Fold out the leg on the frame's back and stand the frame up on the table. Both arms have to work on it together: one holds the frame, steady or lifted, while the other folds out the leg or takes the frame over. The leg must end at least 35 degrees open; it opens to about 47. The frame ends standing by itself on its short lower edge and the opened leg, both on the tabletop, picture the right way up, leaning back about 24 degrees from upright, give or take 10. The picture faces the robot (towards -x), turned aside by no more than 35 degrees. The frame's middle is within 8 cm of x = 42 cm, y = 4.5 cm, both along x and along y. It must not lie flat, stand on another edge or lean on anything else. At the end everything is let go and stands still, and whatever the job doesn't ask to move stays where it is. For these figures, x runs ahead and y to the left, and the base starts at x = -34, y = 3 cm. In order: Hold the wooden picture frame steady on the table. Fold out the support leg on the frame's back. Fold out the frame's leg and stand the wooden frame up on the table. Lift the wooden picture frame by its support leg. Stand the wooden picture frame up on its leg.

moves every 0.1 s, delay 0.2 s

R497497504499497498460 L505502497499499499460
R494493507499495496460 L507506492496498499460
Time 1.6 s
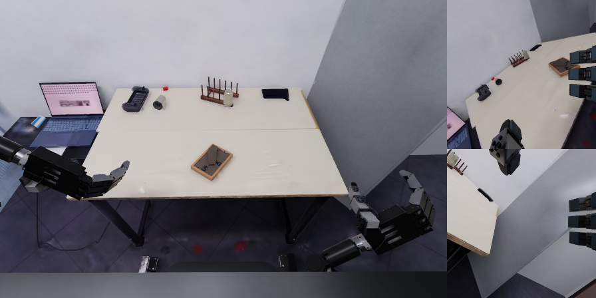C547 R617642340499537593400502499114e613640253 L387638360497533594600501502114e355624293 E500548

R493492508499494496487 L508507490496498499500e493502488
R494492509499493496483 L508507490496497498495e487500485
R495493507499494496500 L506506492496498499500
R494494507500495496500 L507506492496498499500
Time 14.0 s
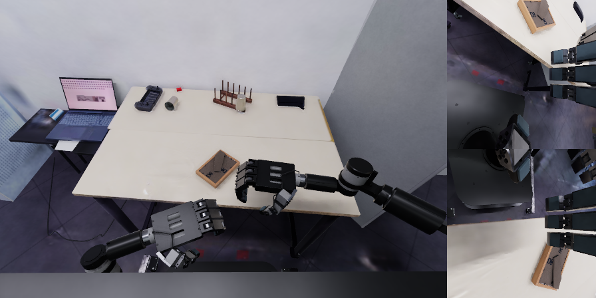C549 R531669338495600492568498427059e649622296 L486672307510599510553486584071e411632224 E500548

B514487521
B515488521
B515488521
B515488522
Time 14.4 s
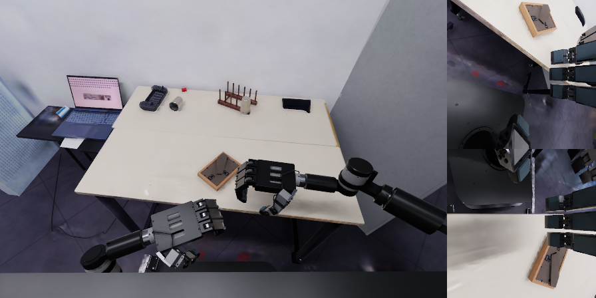C549 R531673337495600492568498427059e649626294 L486676305510599510553486583071e410636223 E500548

B514487522
B514487521
B514487521
B514487521
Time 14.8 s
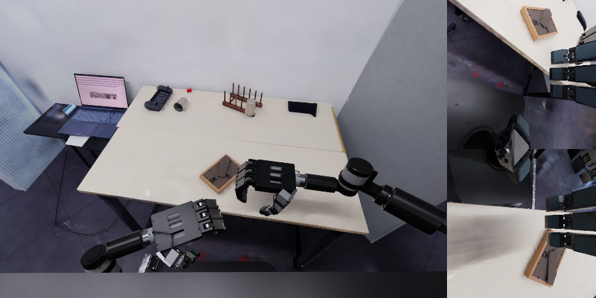C549 R527673337495600492569498427059e646626296 L483676306510599510553486584071e408636223 E500548

B515487521
B515487522
B515487521
B514487521
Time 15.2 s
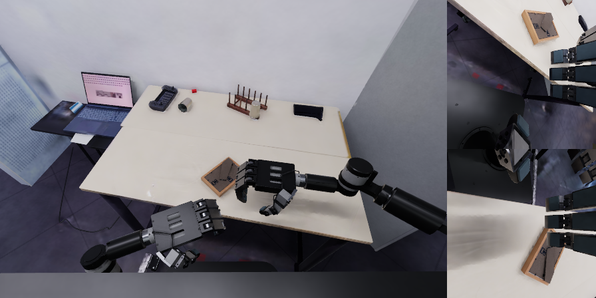C549 R529675338495600492568498427059e647628296 L485678306510599510553486584071e409638224 E500548

B514488521
B514488521
B514488521
B514487522
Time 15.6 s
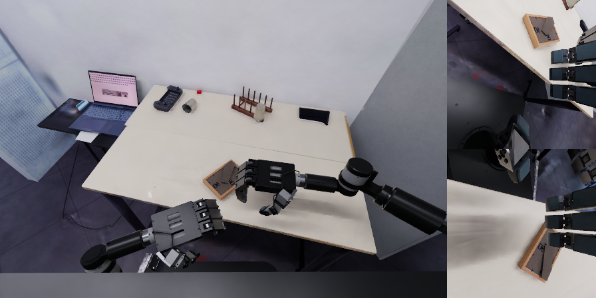C549 R528673337495600492569498427059e646625296 L483675305509599511553486584071e408636222 E500548

B514487522
B514487522
B511490516
B507494510
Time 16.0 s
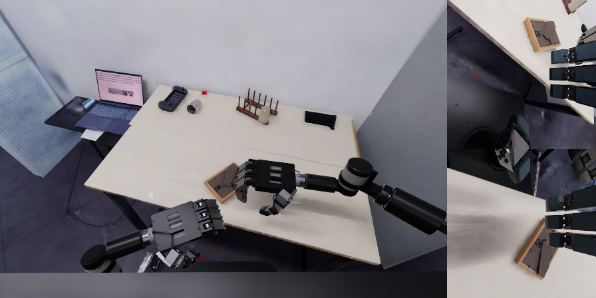C549 R532673338495600492568498427059e650625295 L487675307510599510554486583071e411636224 E500548

B503496506
hold
hold
hold
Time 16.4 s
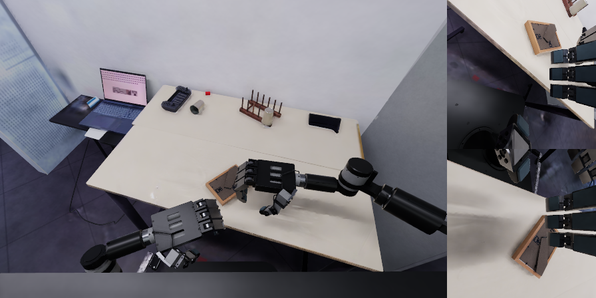C549 R529674337495600492568498427059e647627295 L485677305510599510553486584071e409637222 E500548

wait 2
B505502503
B509504506
B513507509
B515510510
B516511511
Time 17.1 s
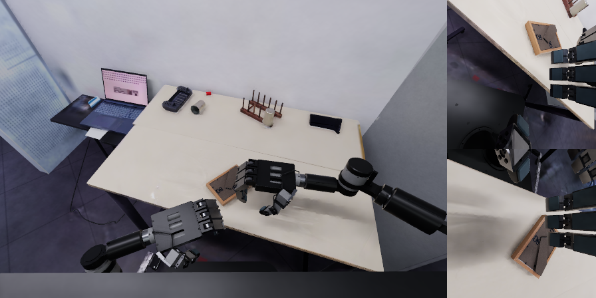C549 R529674337495600492568498427059e647627295 L484677305510599510553486584071e409637223 E500548

B516511511
B516511511
B516511511
B516511511
